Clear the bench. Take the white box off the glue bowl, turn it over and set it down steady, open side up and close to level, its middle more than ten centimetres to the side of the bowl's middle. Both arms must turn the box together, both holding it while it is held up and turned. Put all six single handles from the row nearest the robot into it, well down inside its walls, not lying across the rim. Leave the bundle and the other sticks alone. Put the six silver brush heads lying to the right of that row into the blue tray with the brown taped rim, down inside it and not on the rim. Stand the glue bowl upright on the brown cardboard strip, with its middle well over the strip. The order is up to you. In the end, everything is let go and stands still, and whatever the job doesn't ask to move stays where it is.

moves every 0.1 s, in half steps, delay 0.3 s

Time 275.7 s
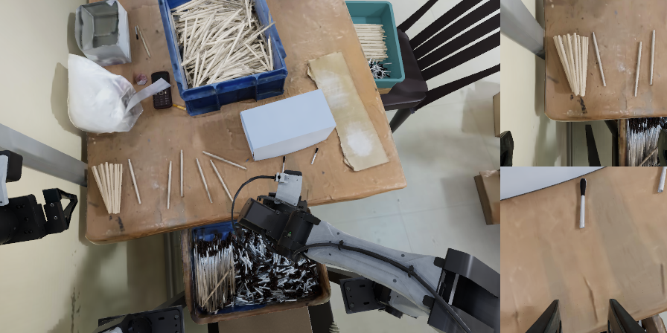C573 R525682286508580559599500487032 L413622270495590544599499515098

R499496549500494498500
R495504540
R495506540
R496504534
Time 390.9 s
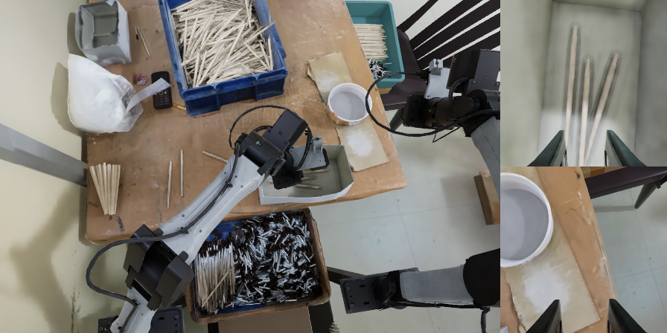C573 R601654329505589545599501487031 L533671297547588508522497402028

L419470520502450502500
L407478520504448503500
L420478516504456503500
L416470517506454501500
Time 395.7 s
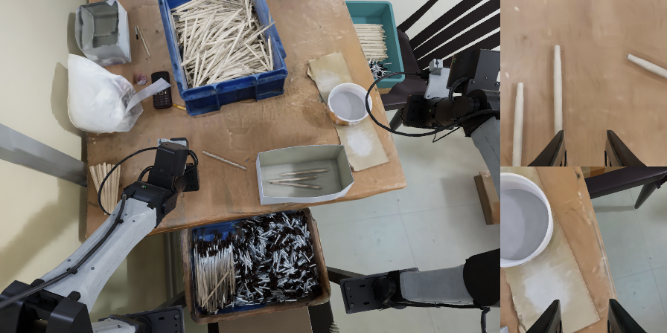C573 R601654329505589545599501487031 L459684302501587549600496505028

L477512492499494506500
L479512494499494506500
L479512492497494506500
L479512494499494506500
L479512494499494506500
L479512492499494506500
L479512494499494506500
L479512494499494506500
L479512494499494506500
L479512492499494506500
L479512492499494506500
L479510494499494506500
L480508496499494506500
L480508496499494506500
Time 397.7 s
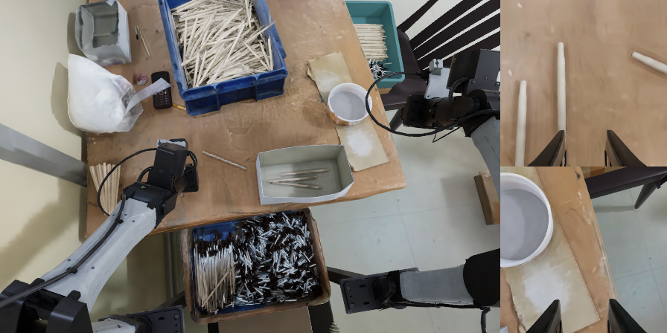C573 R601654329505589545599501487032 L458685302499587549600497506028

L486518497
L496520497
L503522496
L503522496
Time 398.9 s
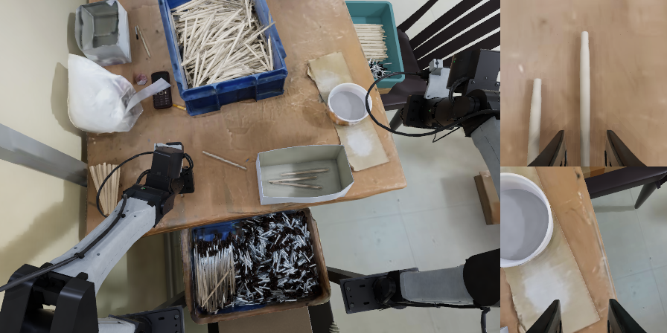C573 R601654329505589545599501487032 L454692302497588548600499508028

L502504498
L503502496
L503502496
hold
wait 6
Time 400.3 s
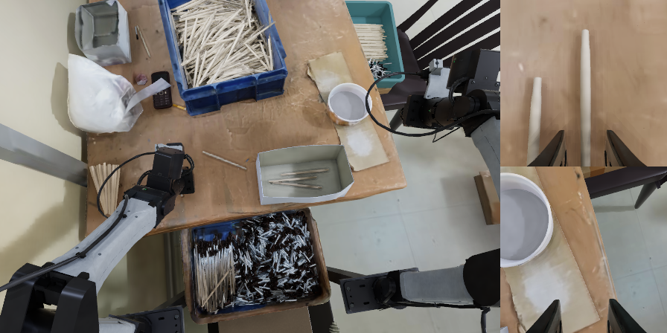C573 R601654329505589545599501487032 L454692302496587549600500508028

L500500500500500498490
L500500498498500498490
L500500498498500498490
L502500498498500498493
L502500498498500498494
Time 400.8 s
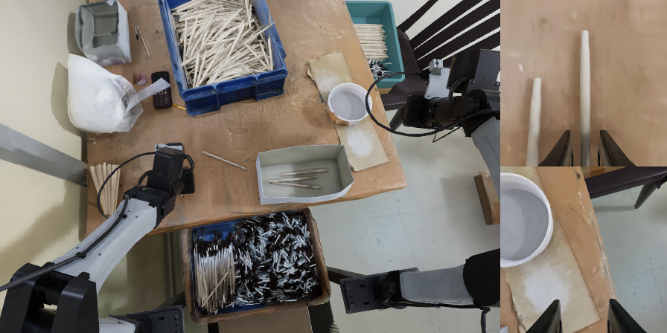C573 R601654329505589545599501487032 L454692302496587549600500508017

L502500498498500498495
L502500498498500498495
L502500498498500498495
L502500498498500498495
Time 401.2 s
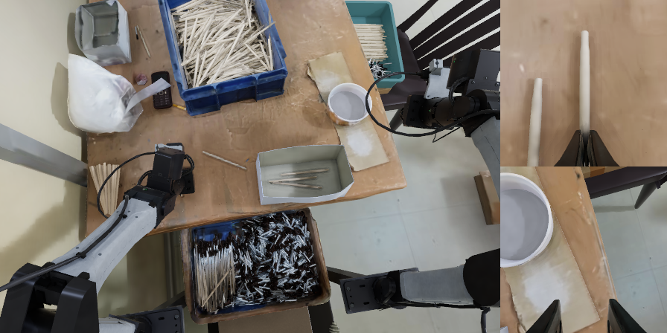C573 R601654329505589545599501487032 L453692302495587549600501508006

L502454498498500498505
L502406498
L502360509
L509328530517500495500
L509360538523500494500
L533380528519500495500
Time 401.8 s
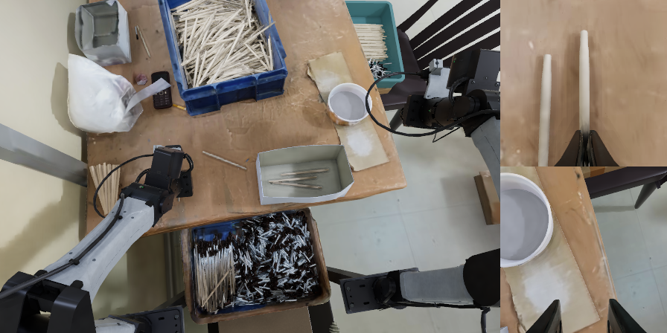C573 R601654329505589545599501487032 L453688297494591540600503508006

L557394512511500498500
L578410516513510496500
L581436523517514497500
L554468514510512500500
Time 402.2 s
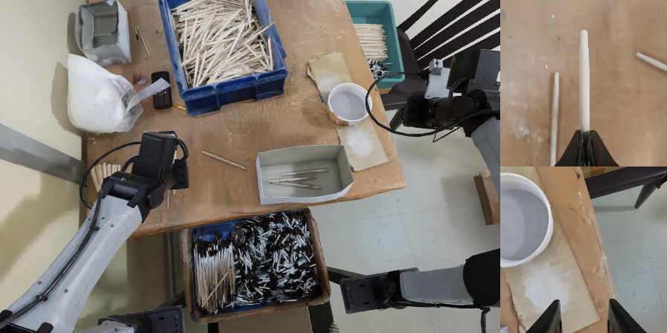C573 R601654329505589545599501487032 L456670299496590543600501507006

L555480512508522501500
L559484513506532503500
L575482512506544501500
L583480511506552499500
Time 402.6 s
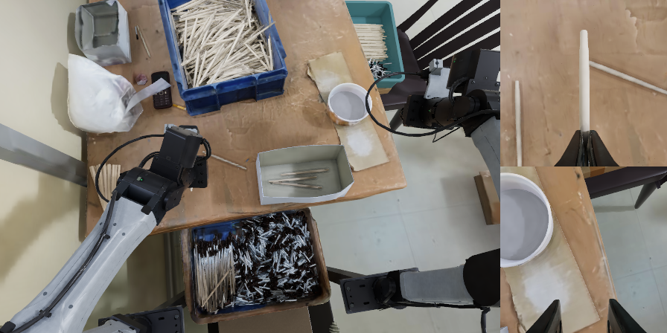C573 R601654329505589545599501487032 L469663299502589546600499498006

L587480512506556499500
L589480512508558499500
L591480513509558498500
L592480511507558497500
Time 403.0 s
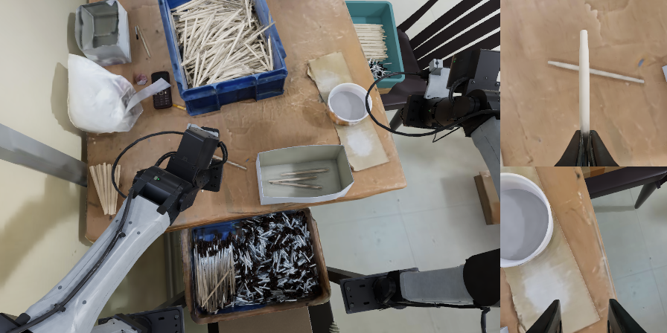C573 R601654329505589545599501487032 L479663298510589544598500479006

L592478511507558497500
L592480509507560497500
L591482504507560497500
L589484502507560497500
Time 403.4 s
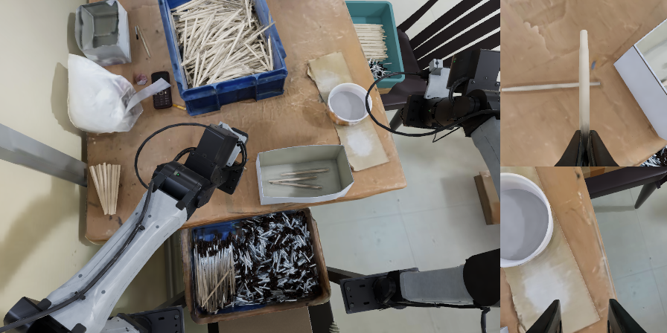C573 R601654329505589545599501487032 L492663299522589540588499453006

L589484500505560497500
L591484500505560497500
L591482502507560495500
L591482500507562493500
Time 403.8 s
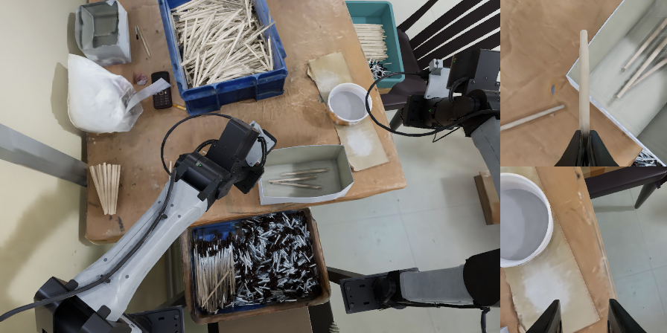C573 R601654329505589545599501487032 L506663298532589532572499431006

L592484498507562493500
L591486500507562493500
L586502499505560493500
L577518500505560493500
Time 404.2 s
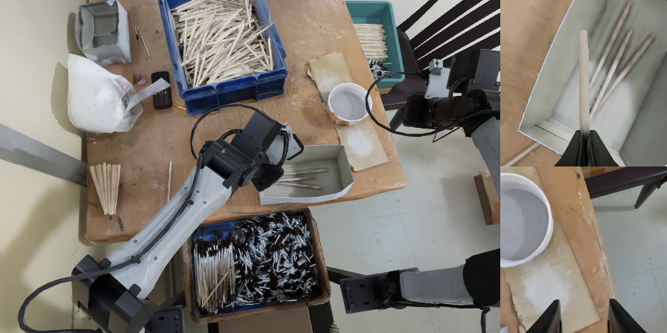C573 R601654329505589545599501487032 L519663298540589521550498414006

L553544500505548493500
L535560500507536493500
L522560500505526493500
L511564496501518496500
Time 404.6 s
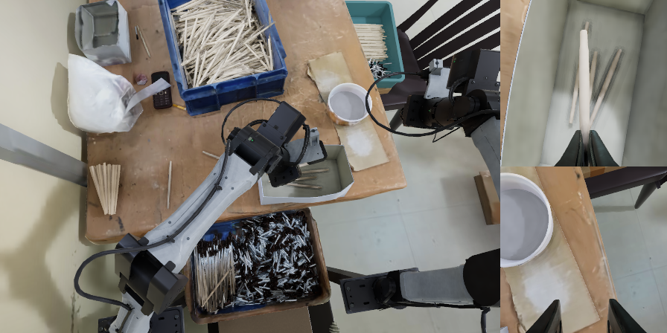C573 R601654329505589545599501487032 L530666297544589508525497403006

L507562495500514498500
L503554496500510498500
L503544496500508498500
L504536499498506498500
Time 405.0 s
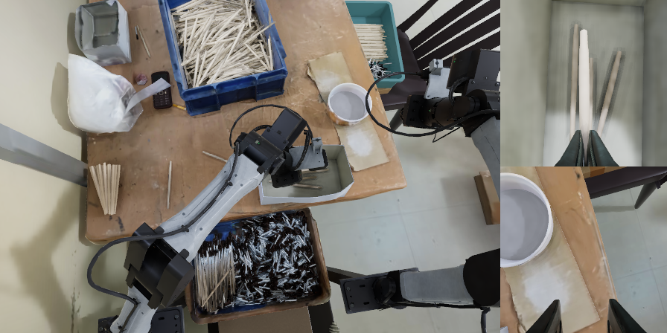C573 R601654329505589545599501487032 L533675297547588506514499401006

L504530499498506498500
L504528499498506498500
L504528499
L504528499
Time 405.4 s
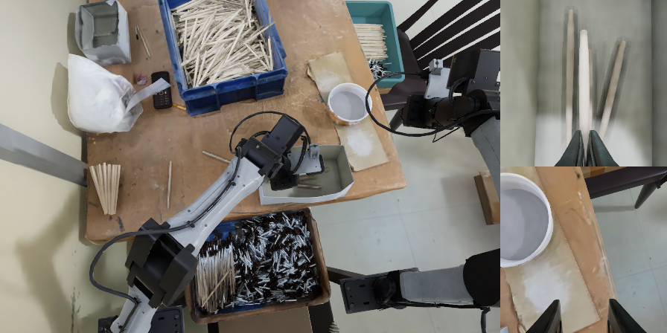C573 R601654329505589545599501487032 L533681297547588505513499401006

L504528501
L504522499
L504516499
L504512501
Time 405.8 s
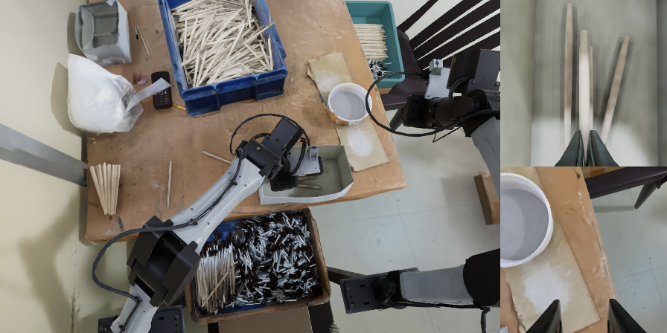C573 R601654329505589545599501487032 L533684297547588505513499401006

L504510501
L504510501
L504510501
L504510501
L504510501
L502508498
L502506500
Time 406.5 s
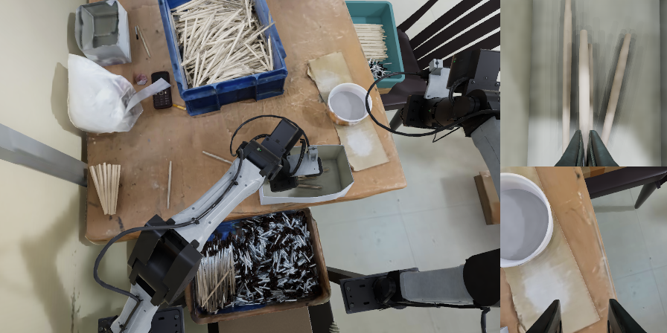C573 R601654329505589545599501487032 L533686297547588505512498401006

L502506500
L502506500
L502506500
L502506500
L502504502
L502504502
L502504500
L502504500
hold
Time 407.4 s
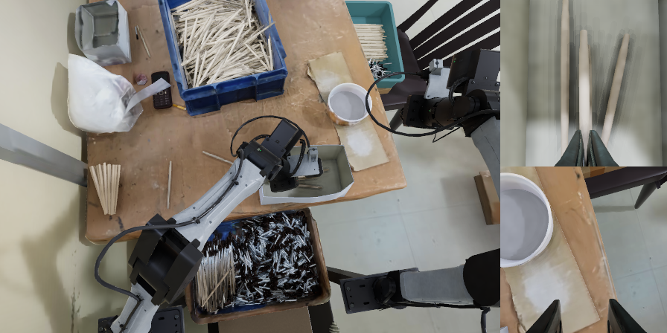C573 R601654329505589545599501487032 L534686297548588504511498401006

hold
L502504502
hold
hold
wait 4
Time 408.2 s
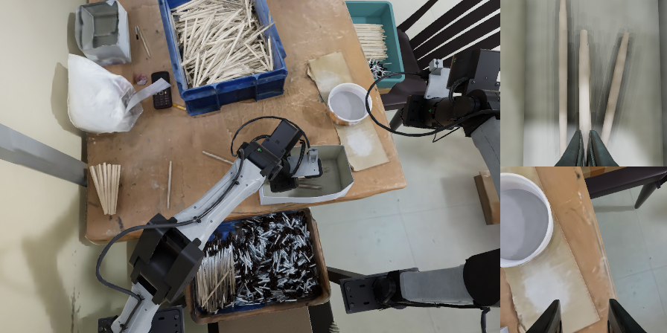C573 R601654329505589545599501487032 L534687297548588503511498401006

hold
L502496502
L502496502
L500450500502500498535
L500402500502500498535
L491372504505484497518
L488358512509470494500
L460366505507456495500
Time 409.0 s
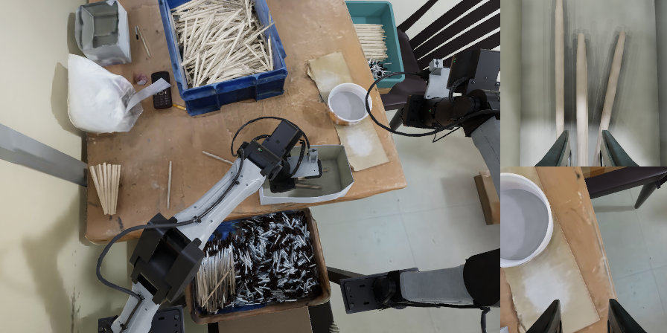C573 R601654329505589545599501487032 L533686296546589501510496401031

L441362510509446496500
L420386504509444498500
L404418505506442499500
L415450509504450503500
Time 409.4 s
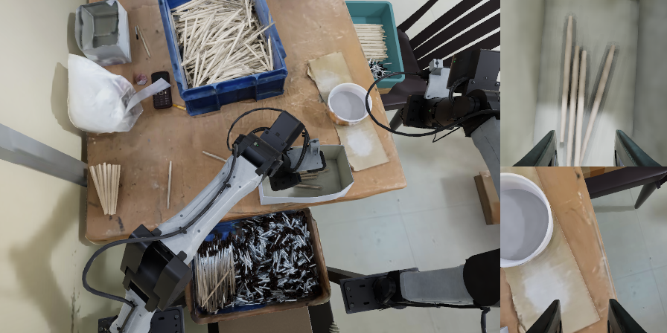C573 R601654329505589545599501487032 L531672295547588506521496402040

L411466508502450502500
L408472505504450503500
L416470503504456501500
L411464506508454501500
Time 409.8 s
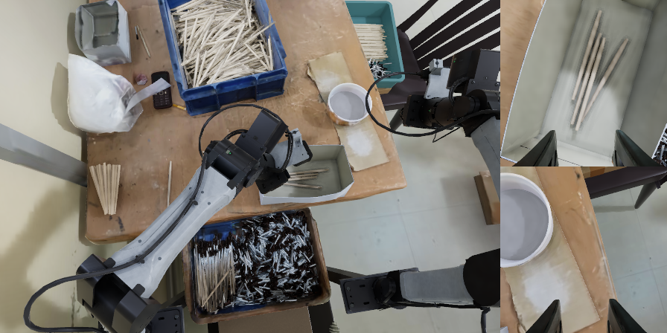C573 R601654329505589545599501487032 L521662295545588518542497409040

L406466503508452499500
L414470501506458501500
L410470504506454501500
L406472503506452501500
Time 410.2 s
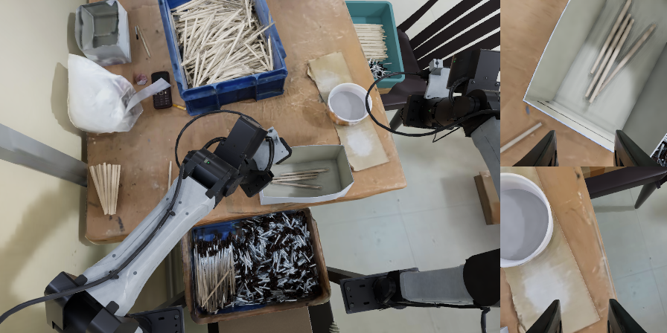C573 R601654329505589545599501487032 L510662295540588525559497419040

L414474501506456501500
L410472504508454501500
L404474501508452501500
L414478501508456501500
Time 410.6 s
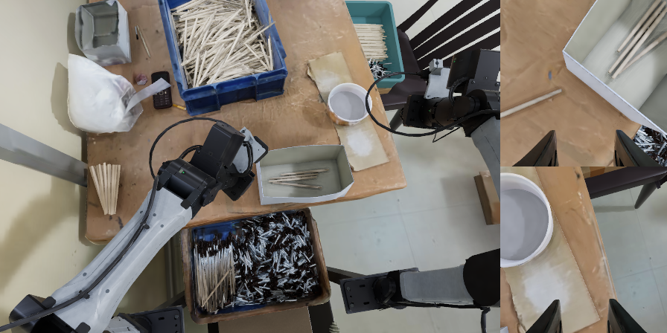C573 R601654329505589545599501487032 L498661294534589531573496431040

L411476500508454501500
L405478499508452501500
L413478498506456503500
L409476500508454503500
